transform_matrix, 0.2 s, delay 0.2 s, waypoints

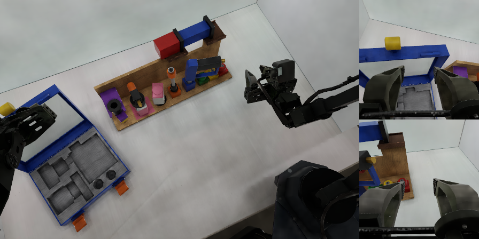R 377 -385 141, 91 -23 -35, -26 -97 -3, 43. L 506 220 263, 73 -6 -69, 4 -99 13, 48. Camera 153 15 763, 31 -17 -94, -51 -86 -1
right matrix: 0.330 -0.259 0.908 0.377 -0.121 -0.965 -0.232 -0.385 0.936 -0.033 -0.350 0.141; gripper: 0.043
left matrix: 0.687 0.039 0.725 0.506 0.124 -0.990 -0.064 0.220 0.716 0.134 -0.685 0.263; gripper: 0.048

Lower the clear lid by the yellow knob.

right matrix: 0.325 -0.259 0.910 0.377 -0.121 -0.965 -0.232 -0.385 0.938 -0.035 -0.345 0.140
left matrix: 0.684 0.064 0.727 0.516 0.122 -0.992 -0.027 0.233 0.719 0.107 -0.686 0.274
